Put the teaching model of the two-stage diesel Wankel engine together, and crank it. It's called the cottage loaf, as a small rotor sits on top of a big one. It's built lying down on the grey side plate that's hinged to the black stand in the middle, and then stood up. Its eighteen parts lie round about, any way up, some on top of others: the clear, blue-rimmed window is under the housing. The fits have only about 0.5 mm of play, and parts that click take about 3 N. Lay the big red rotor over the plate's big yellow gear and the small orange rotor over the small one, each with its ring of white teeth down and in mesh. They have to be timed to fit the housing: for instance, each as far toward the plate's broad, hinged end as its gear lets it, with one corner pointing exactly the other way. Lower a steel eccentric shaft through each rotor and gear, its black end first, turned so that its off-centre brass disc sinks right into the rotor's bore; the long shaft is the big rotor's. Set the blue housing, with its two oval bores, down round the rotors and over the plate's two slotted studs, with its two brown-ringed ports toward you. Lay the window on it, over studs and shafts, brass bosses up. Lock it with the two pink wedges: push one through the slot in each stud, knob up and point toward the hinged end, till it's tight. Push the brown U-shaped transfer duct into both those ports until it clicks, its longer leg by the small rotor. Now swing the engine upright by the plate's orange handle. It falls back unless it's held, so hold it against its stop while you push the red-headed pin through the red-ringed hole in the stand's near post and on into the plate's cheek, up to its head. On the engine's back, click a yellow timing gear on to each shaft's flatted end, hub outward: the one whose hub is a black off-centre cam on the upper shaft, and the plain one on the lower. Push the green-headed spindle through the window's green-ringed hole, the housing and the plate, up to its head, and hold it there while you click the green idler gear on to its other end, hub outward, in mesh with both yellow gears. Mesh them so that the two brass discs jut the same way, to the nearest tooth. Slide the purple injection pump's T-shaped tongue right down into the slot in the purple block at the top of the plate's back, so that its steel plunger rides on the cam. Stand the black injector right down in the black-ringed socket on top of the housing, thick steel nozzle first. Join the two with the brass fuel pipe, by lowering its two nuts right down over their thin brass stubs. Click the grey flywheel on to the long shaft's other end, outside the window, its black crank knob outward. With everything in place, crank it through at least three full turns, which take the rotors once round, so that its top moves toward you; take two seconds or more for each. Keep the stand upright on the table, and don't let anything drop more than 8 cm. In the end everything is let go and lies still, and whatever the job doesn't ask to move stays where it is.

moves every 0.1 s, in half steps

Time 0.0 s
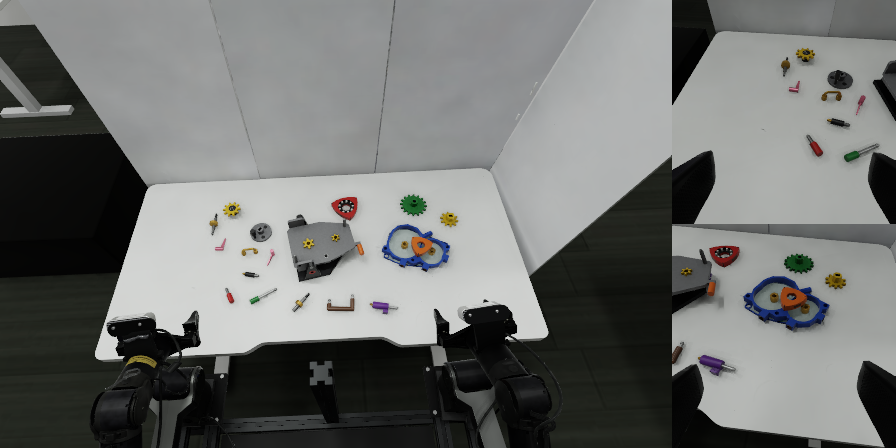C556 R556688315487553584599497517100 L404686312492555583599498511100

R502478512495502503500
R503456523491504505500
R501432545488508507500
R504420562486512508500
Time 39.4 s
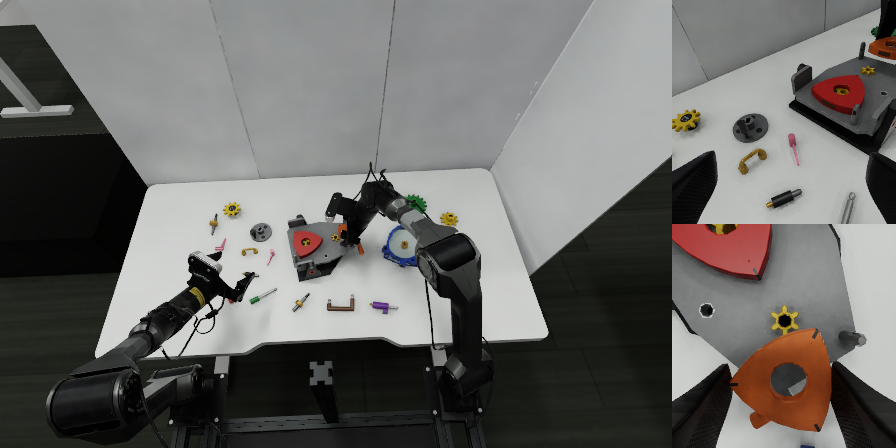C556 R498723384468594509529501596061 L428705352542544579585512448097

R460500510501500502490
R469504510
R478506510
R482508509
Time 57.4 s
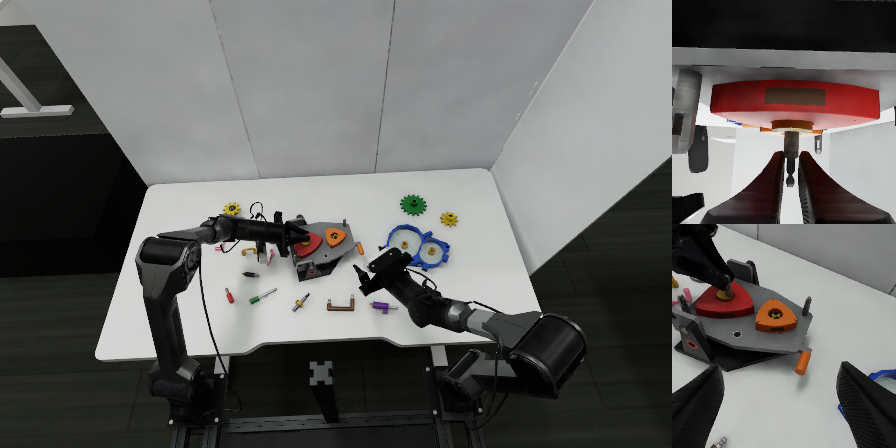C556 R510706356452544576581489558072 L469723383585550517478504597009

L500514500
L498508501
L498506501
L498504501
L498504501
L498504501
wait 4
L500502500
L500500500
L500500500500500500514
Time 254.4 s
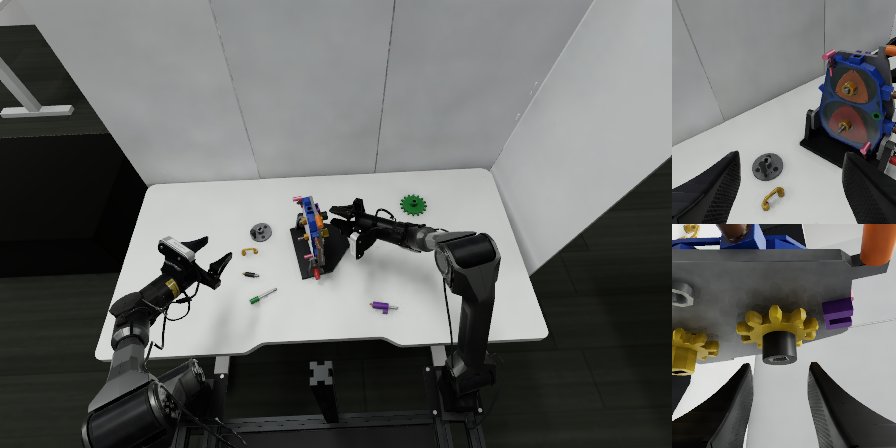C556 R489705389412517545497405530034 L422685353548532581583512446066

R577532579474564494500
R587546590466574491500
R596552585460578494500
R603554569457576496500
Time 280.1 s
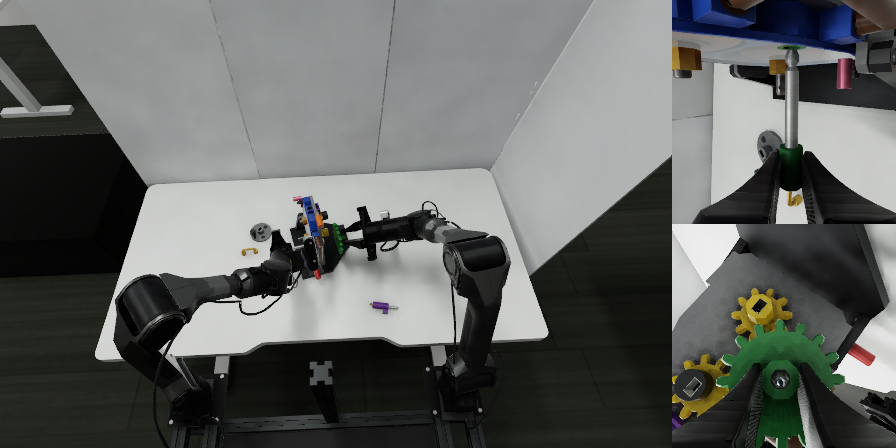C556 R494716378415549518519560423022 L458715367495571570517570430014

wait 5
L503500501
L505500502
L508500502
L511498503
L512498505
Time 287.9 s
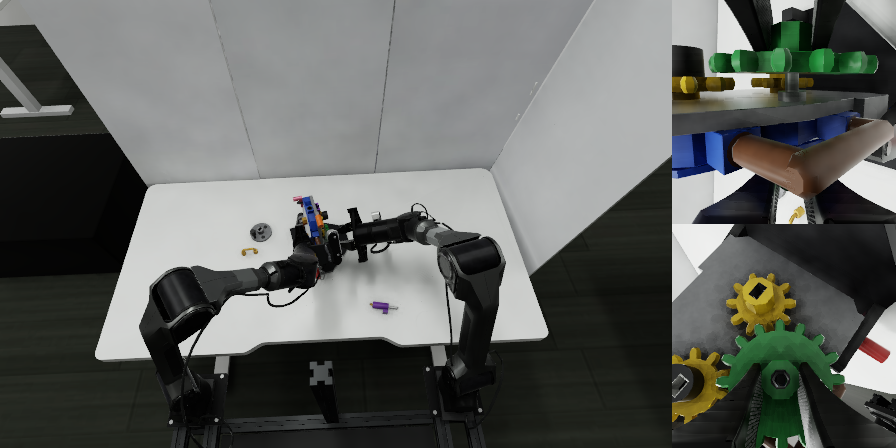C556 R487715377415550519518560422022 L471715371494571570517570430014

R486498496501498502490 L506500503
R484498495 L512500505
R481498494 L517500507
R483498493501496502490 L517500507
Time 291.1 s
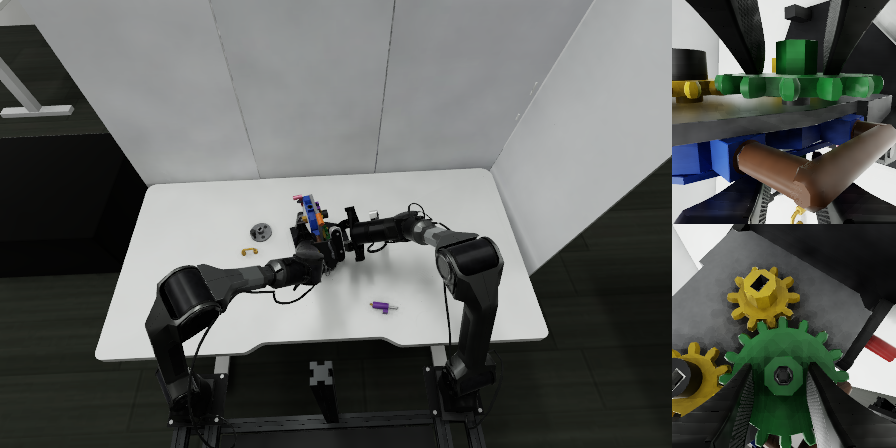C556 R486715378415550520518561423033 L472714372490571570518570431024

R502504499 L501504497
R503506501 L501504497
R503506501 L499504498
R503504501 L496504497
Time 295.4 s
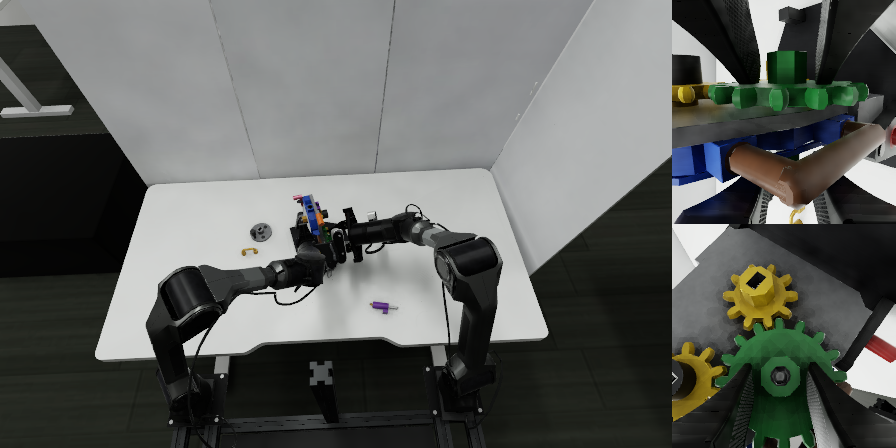C556 R485715377416550520518561423033 L473714371490572569517570430024

L504456461501500497500
R514490497 L483458489502496487500
R528484494 L462464518504492478500
R548472479504496495500 L436468546507488467500
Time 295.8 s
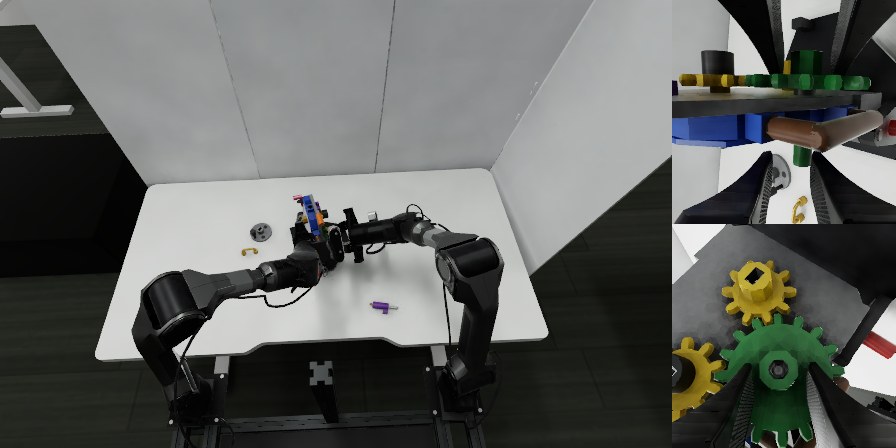C556 R486714376416550519519562423033 L471707370495571570523569431024

R559466466508492493500 L419472564508486459500
R555472434522476481500 L402466567510486451500
R546482405532462471500 L390460562513486448500
R538496384540448465500 L382454543514488442500
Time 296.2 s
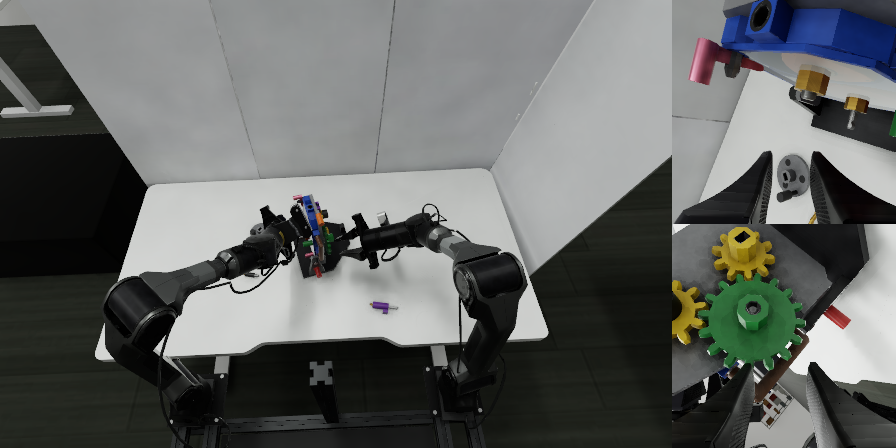C556 R493709364418556514535568435033 L455702381508567574546563438024

R532510378544442463500 L378450527516490441500
R529522382542438464500 L378448497517492439500
R531530388542436464500 L378448472516494437500
R535538401540436465500 L395452436512496434500
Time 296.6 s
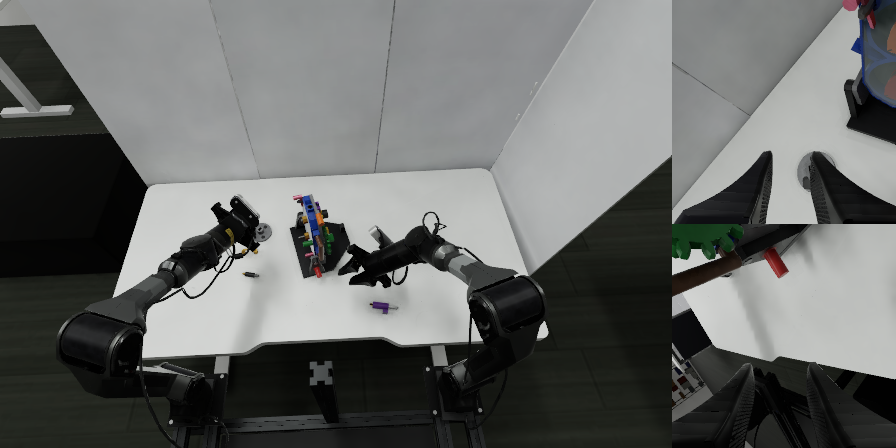C556 R496711343428569499566569470033 L434693381525554580568549446024

R538542411538434466500 L409454411511498435500
R541544428538434466500 L438464393507500437500
R542544439538434466500 L462474384503504442500
R545544453538434468500 L489482390502506449500
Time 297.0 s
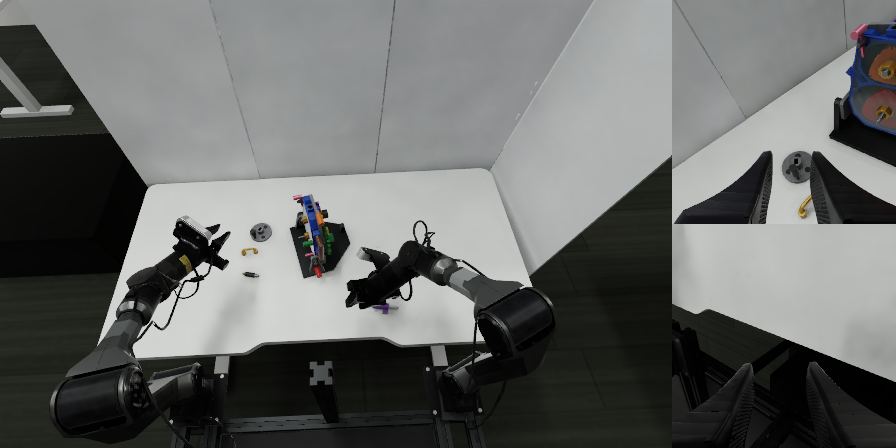C556 R501718328444582487581558513033 L422687364541539583581525448024

R546544466538432468500 L503488401499506455500
R546542484538432470500 L507494437498504471500
R546540496537432471500 L505498468499502485500
R543538513537430471500 L501500488499498494500
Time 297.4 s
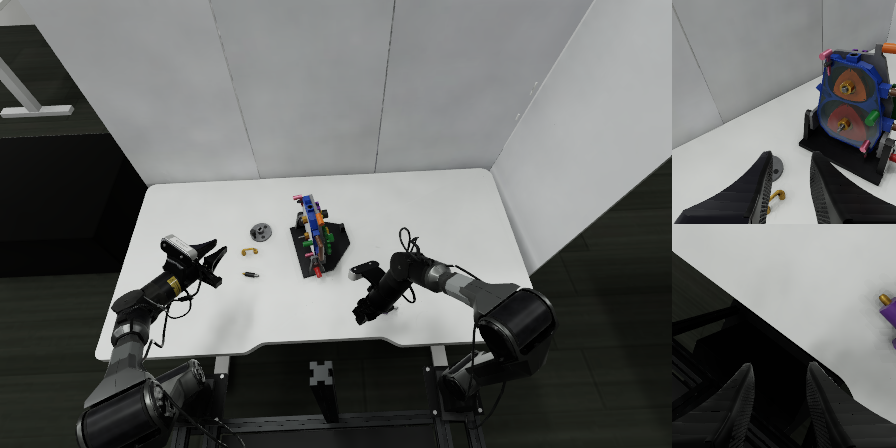C556 R508724322463592484574540554033 L423685354549532581582514445024

R542536523537430471500 L497502495
R536534542535430472500 L496502497
R531528558535430472500 L495504498
R526522570534434475500 L496502500
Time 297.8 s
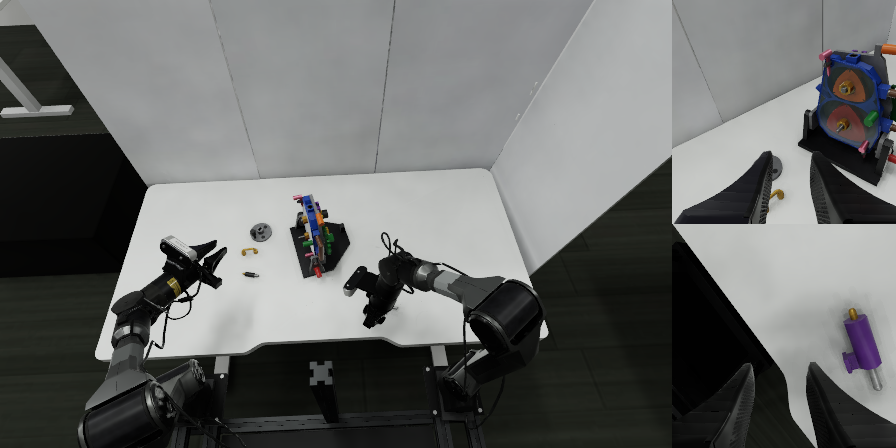C556 R514730326484598488550519585033 L423686354549532581583513445024

R522518574532438476500
R516512576530446479500
R512510573526452481500
R506506554519470490500
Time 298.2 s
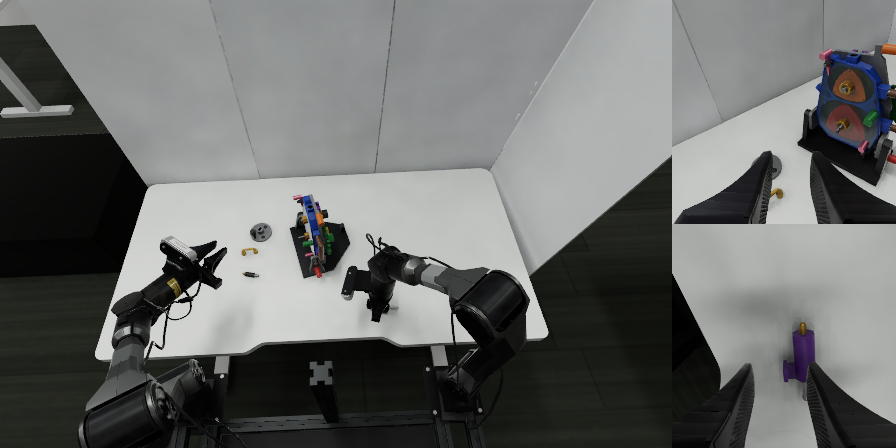C556 R517732334498600497522503597033 L423686354549532581583512445024

R503502535513486495500
R499500523509496500500
R497500520505500502500
R497500520
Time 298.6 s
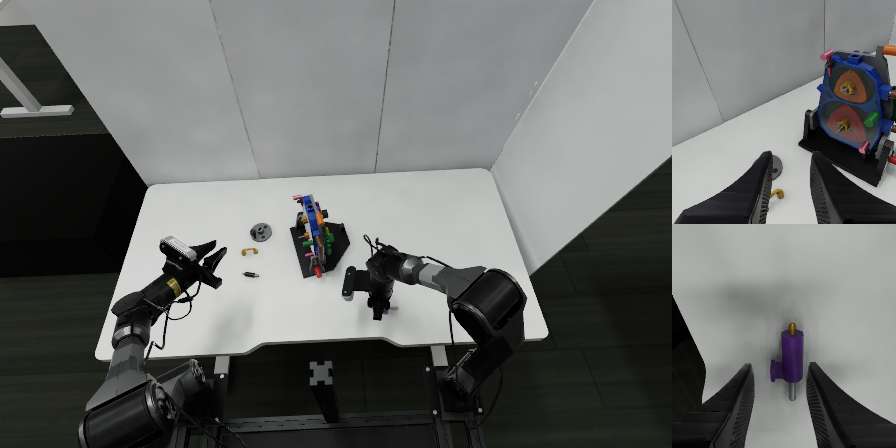C556 R517732336500600499518501598033 L423685354548532582583512446024

R497500520
R499498514
R501498511
R502500508
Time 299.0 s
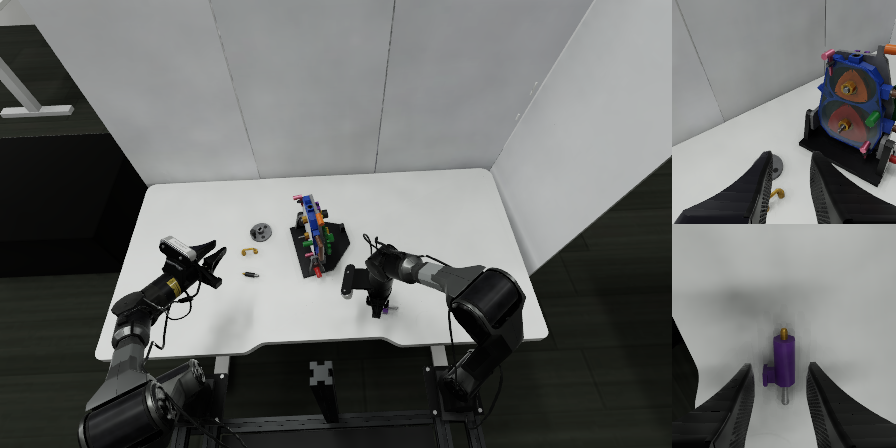C556 R517732337499600501518499598033 L423686354548532582583512446024

R502500504
hold
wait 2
R503518501
R503534501501500497500
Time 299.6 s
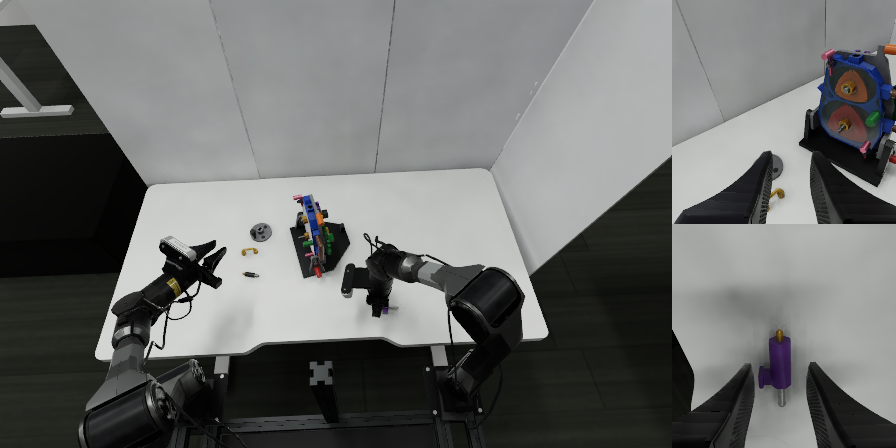C556 R517733338499600502518499598033 L423686354548532582583512446024

R502536499
R504536495
R506532494
R505528493
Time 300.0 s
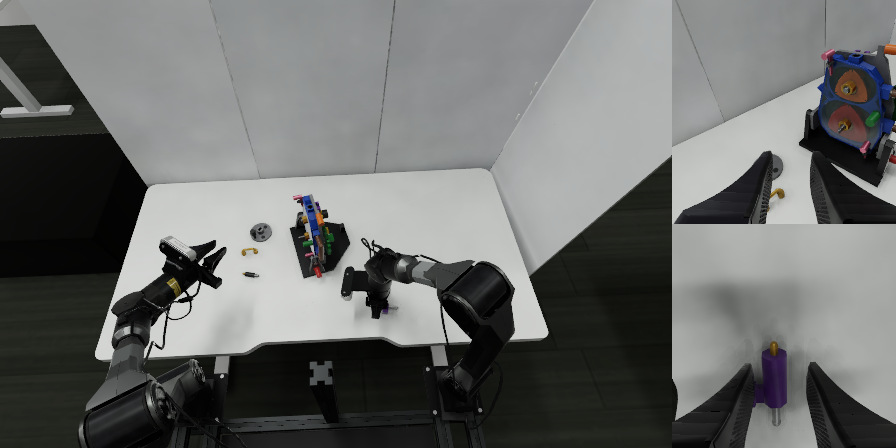C556 R517738339499600503517498599033 L423686354548532582583512446024

R505526493
R505524493499502498500
R507520492
R507520492
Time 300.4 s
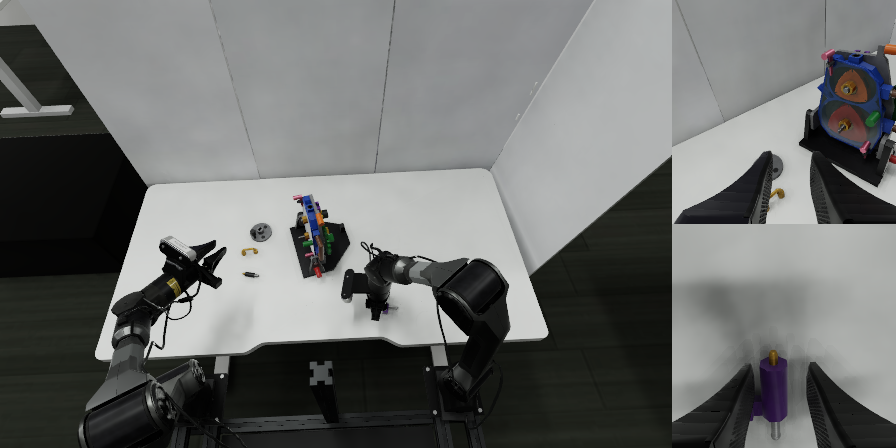C556 R517742339499600503516497599033 L423686354548532582583512446024

R505520493
R505516493
R507510492
R507506492
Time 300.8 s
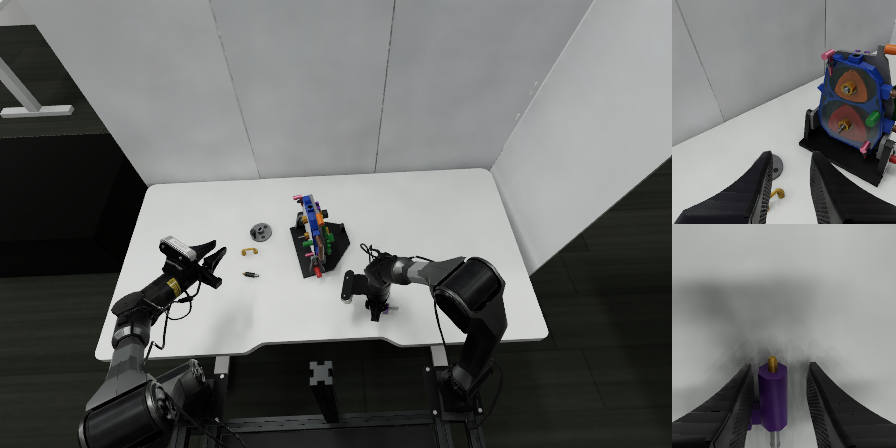C556 R517743339499600503516497599033 L423686354548532582583512446024

R507506492499502498494
R507506492499502498494
R507506492
R505504493
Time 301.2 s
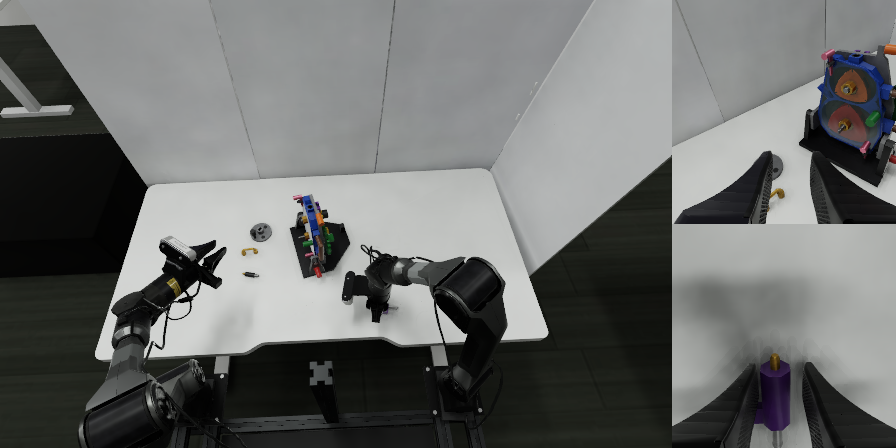C556 R517744339500600503517497599028 L423686354548532582583512446024

R502502495
hold
R499500498500500500473
R500498500500500500473
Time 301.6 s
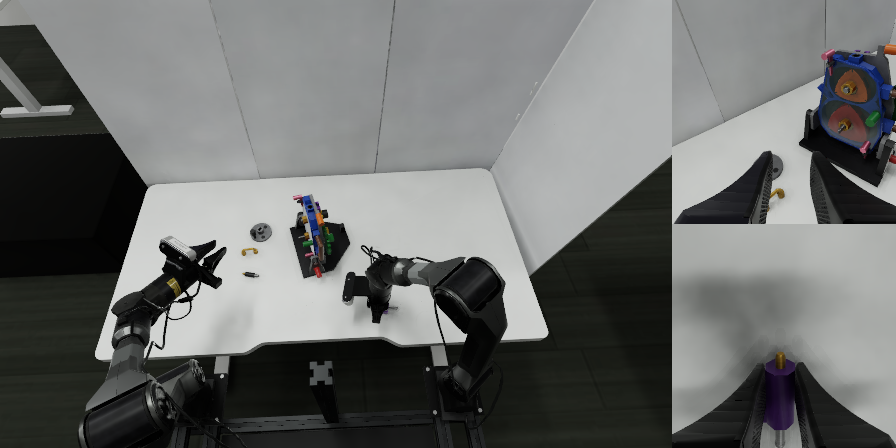C556 R518744338500600503518497598017 L423686354548532582583512446024

R500498500500500500484
R500500500500500500484
R500500500500500500484
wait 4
R501478502500498500490
R502458504500494500490
R505454513500474500490
R510458522497454499490
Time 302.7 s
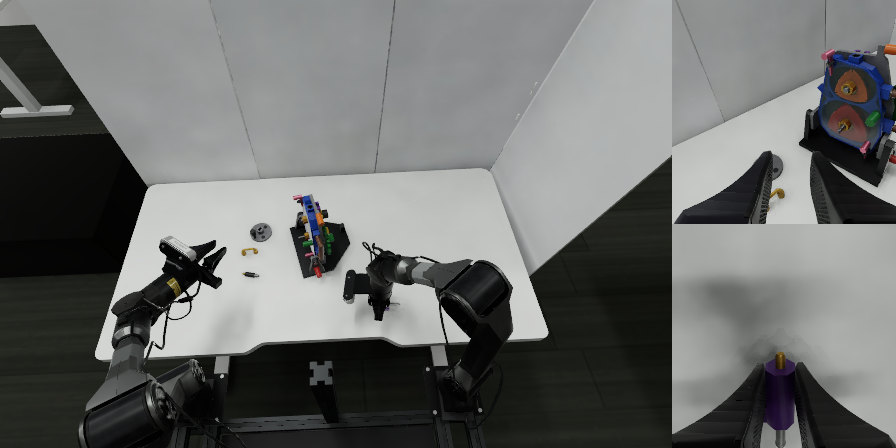C556 R518740340500600503509497600017 L423686354548532582583512446024

R514476531496436497490
R515486535496426497490
R517494536497420499490
R519502535496420497490
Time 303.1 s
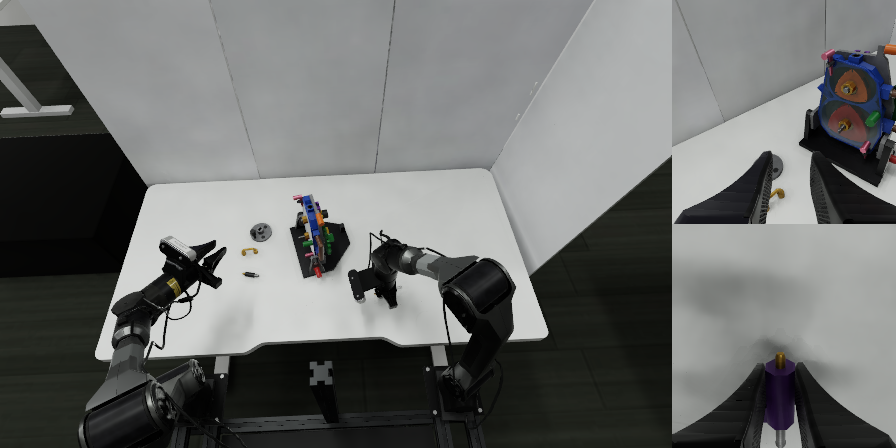C556 R521738346500600502469498595017 L423686354548532582583512446024

R520504533496424497490
R518504533496430497490
R518502529497438499490
R515502524496446500490
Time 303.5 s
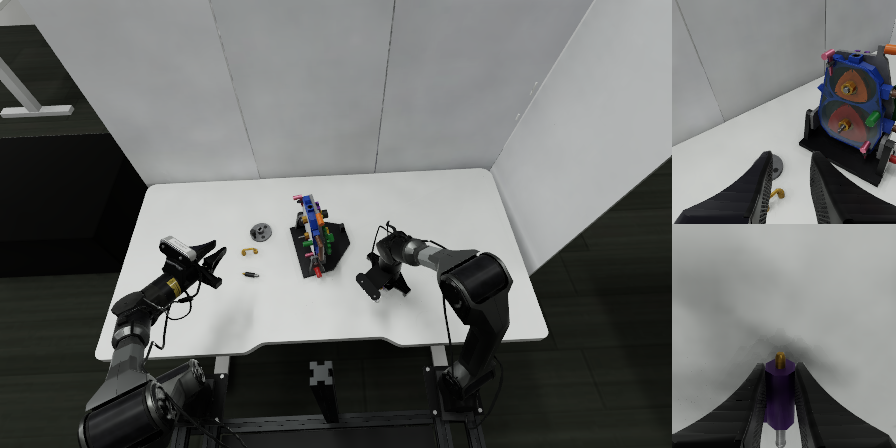C556 R525739351500600501435499576017 L423686354548532582583512446024

R509500513496466500490
R504500507496484500490
hold
hold
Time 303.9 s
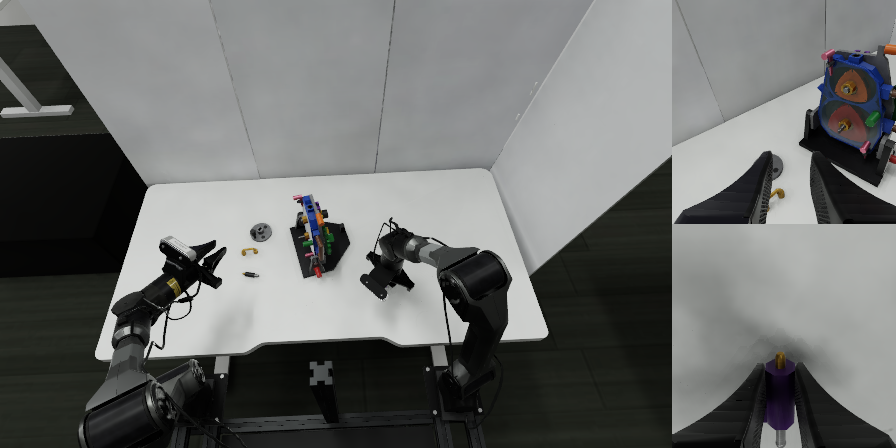C556 R526739352500600501427499569017 L423686354548532582583512446024

hold
hold
hold
hold
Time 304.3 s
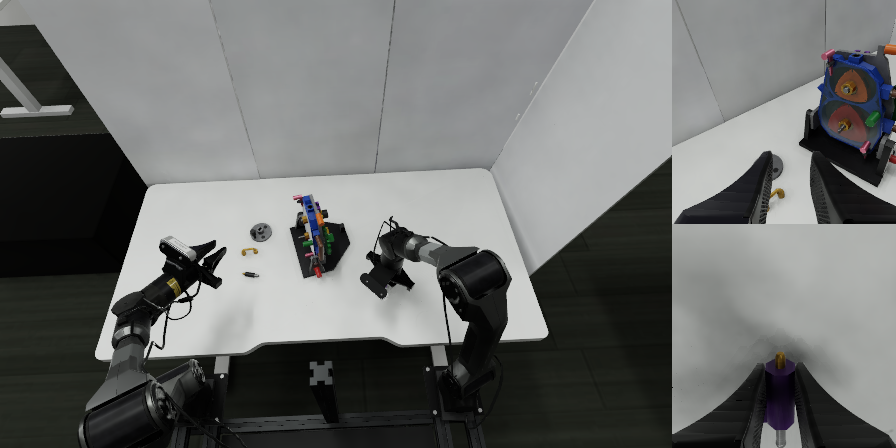C556 R526739352500600500427500569017 L423686354548532582583512446024

hold
R499506498
R499514498500498500490
R497518499
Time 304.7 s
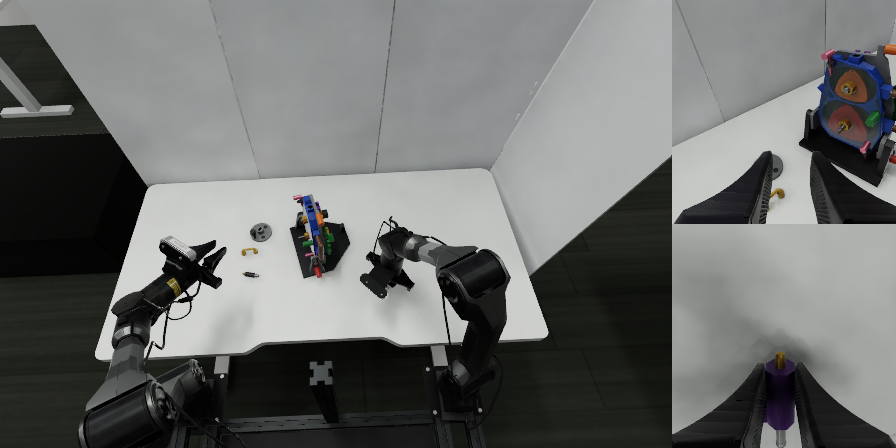C556 R526739352500600499427501569017 L423686354548532582583512446024

R497520499500496500490
R497518499
R497518499
R497518499
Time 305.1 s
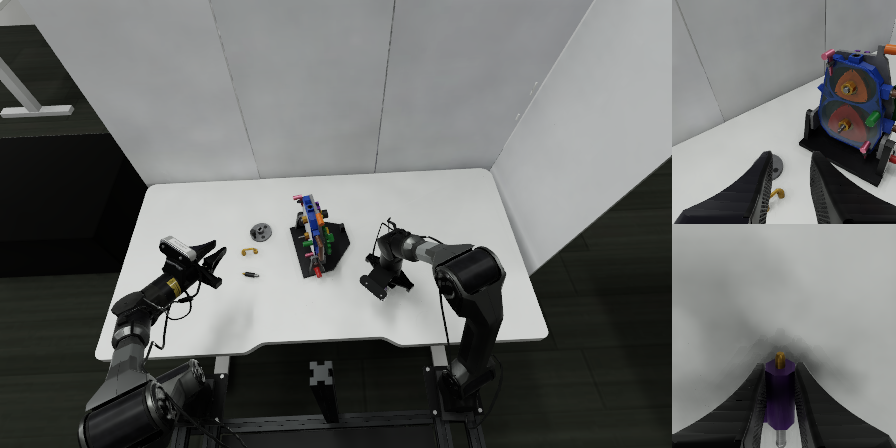C556 R526742352501600498427502568017 L423686354548532582583512446024

R499514498
R499510498
R498506496
R500506496
R500504496
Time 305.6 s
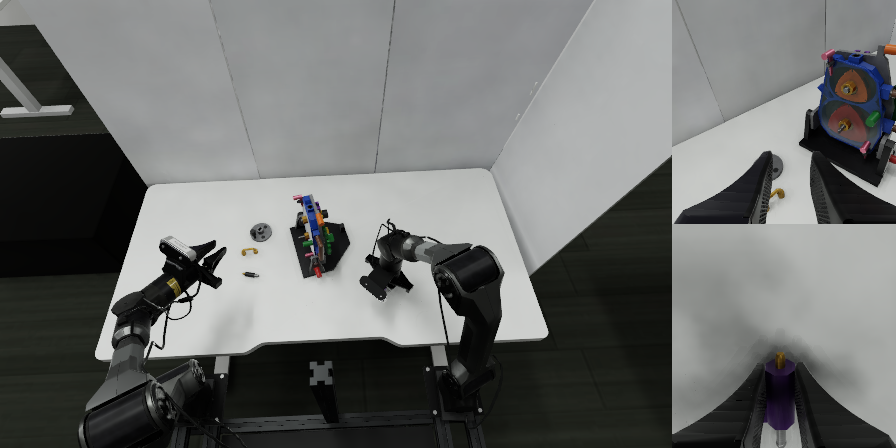C556 R526743352501600498427502568017 L423686354548532582583512446024

R499504498
hold
hold
hold
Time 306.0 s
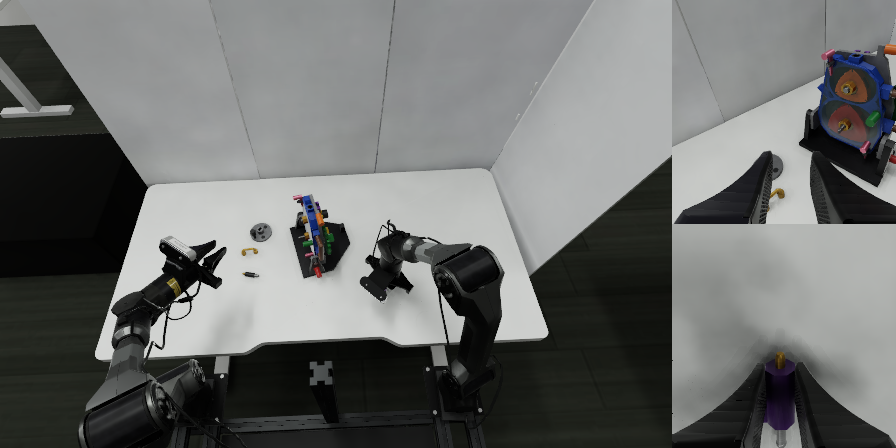C556 R526743352500600498427502568017 L423686354548532582583512446024

hold
hold
R500500500500500500514
R500500500500500500512
R500500500500500500509
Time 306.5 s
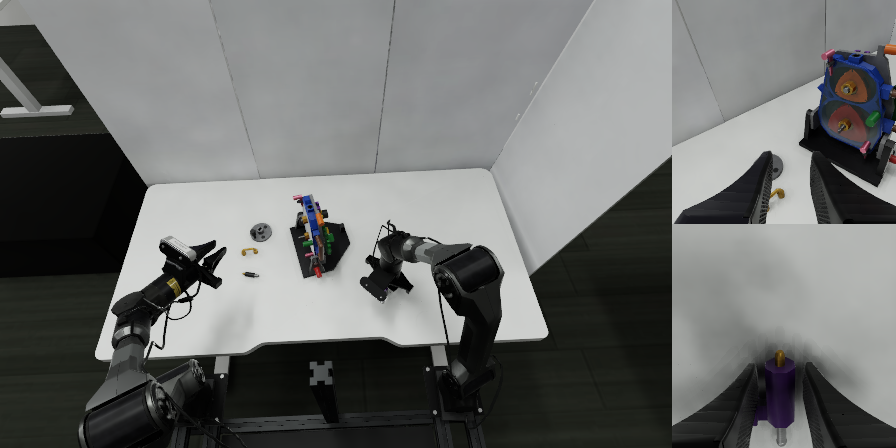C556 R526743352500600498427502568028 L423686354548532582583512446024

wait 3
R501472502
R502446504
R502428517516502483500
R504422528529504466500
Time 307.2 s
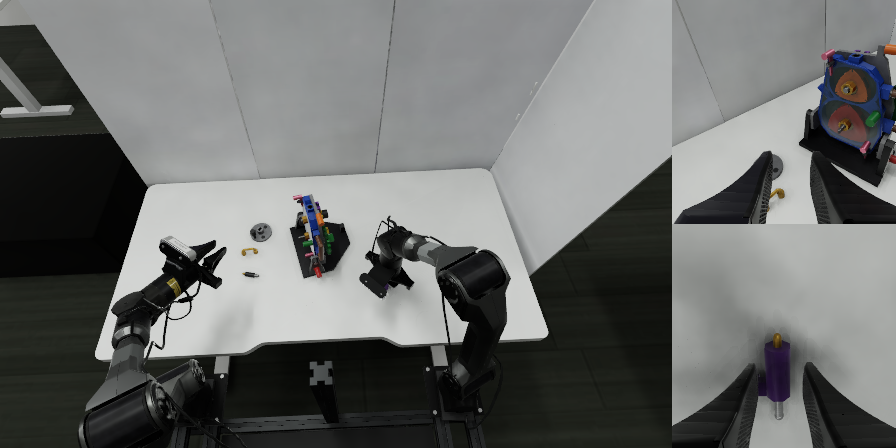C556 R526738353502600500426502568028 L423686354548532582583512446024

R500442513546506450500
R498462496556506443500
R492484477559506445500
R490498465559506450500
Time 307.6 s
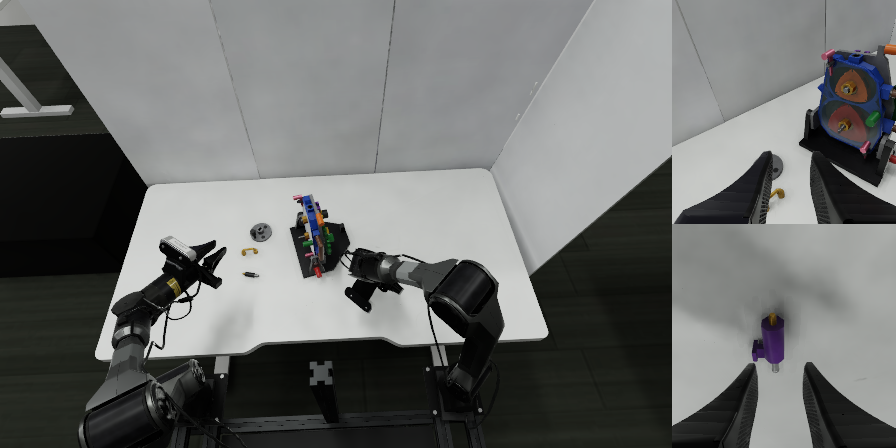C556 R523732352530592526427504568028 L423686354548532582583512446024

R487512468555504459506
R484516475553502467506
R489508488537502480500
R499498498521502489500
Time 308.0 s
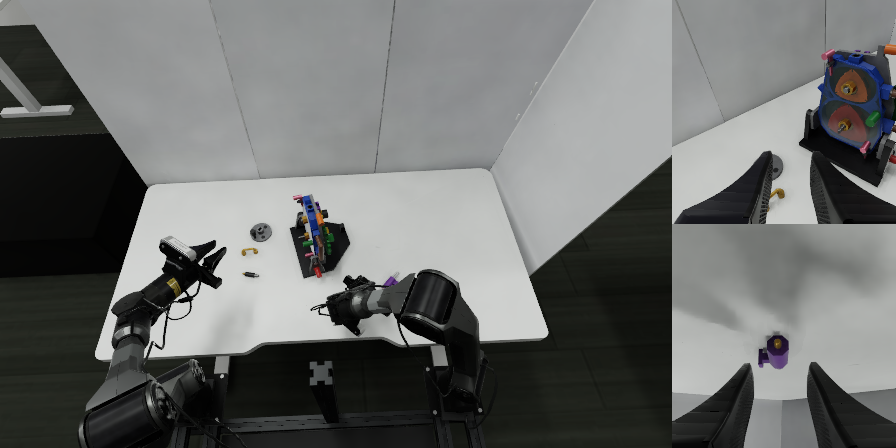C556 R520735346546574549427500568034 L423686354548532582583512446024

R505492504509504495500
R507492505504502495500
R507494505504502495500
R506494503504502495500
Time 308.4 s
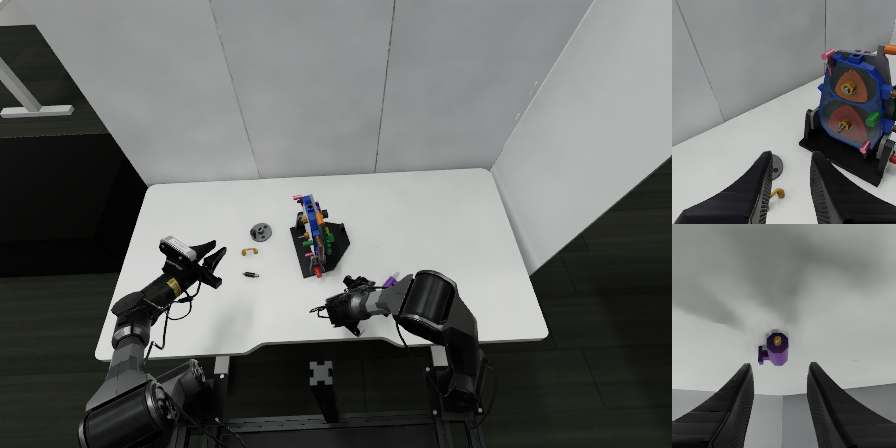C556 R520735346547572550427500568034 L423686354548532582583512446024

R506494503
R504496503
hold
hold
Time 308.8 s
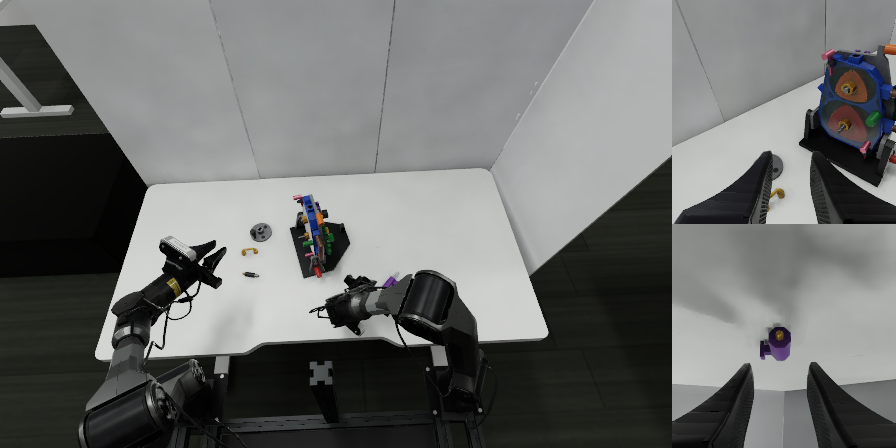C556 R521734347548571551427500569034 L423686354548532582583512446024

hold
R507512510
R515522519
R517526518
R514528517
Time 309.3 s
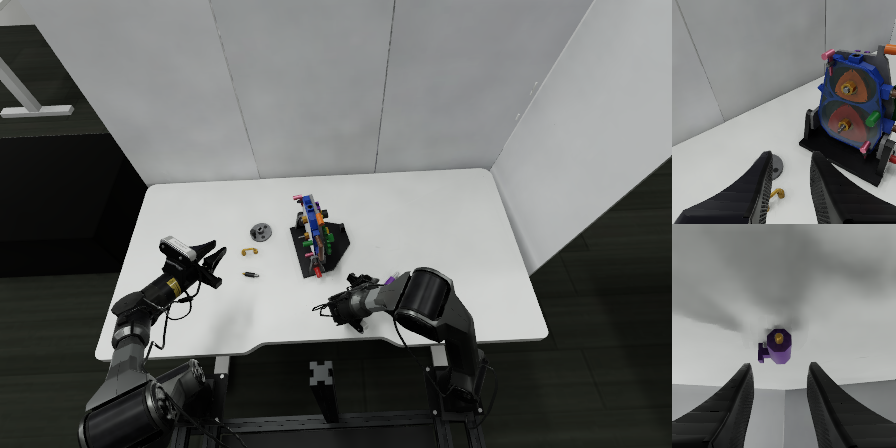C556 R523737349550570552428500569034 L423686354548532582583512446024

R512526514
R509524513
R508520511
R507520510
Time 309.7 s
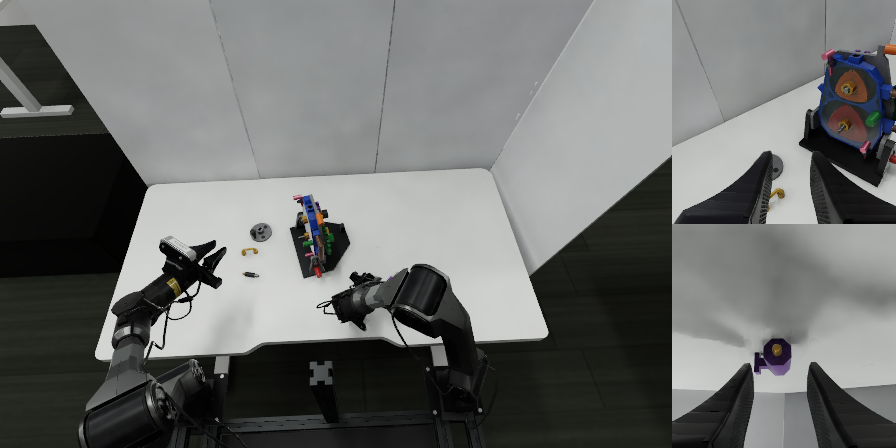C556 R525739352549570552428500569034 L423686354548532582583512446024

R507516505
R507518505
R507518505
R505514504
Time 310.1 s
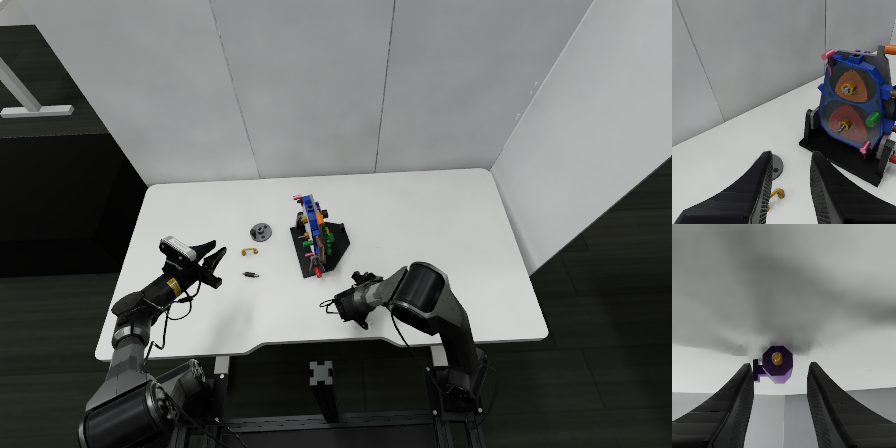C556 R526741353549570552428500569034 L423686354548532582583512446024

R501510502
R499508498
R499508498498498501494
R499508498498498501494
